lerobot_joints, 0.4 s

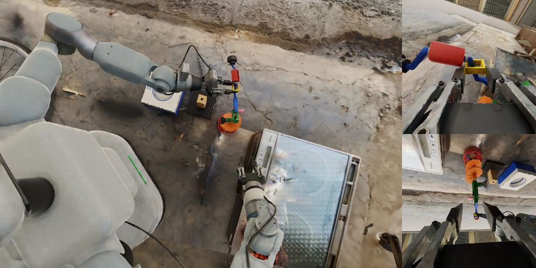R joints 25 6 -73 112 -119 25 29, 456 -225 417, 40 58 -71, -83 56 0, 39. L joints 20 -41 48 -98 -74 -9 -13, 594 35 360, 78 -57 -26, -51 -82 27, 33. Camera 319 -126 1253, 6 9 -99, 83 -56 0
{"right_j1.pos": 24.6, "right_j2.pos": 6.0, "right_j3.pos": -72.7, "right_j4.pos": 111.7, "right_j5.pos": -118.8, "right_j6.pos": 25.4, "right_j7.pos": 29.0, "right_grip.pos": 38, "left_j1.pos": 19.7, "left_j2.pos": -40.8, "left_j3.pos": 48.1, "left_j4.pos": -97.7, "left_j5.pos": -74.5, "left_j6.pos": -9.3, "left_j7.pos": -13.1, "left_grip.pos": 32}

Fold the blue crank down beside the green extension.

{"right_j1.pos": 24.6, "right_j2.pos": 6.0, "right_j3.pos": -72.7, "right_j4.pos": 111.7, "right_j5.pos": -118.8, "right_j6.pos": 25.4, "right_j7.pos": 29.0, "right_grip.pos": 39, "left_j1.pos": 23.0, "left_j2.pos": -41.9, "left_j3.pos": 45.1, "left_j4.pos": -89.3, "left_j5.pos": -87.4, "left_j6.pos": -11.6, "left_j7.pos": 0.6, "left_grip.pos": 0}
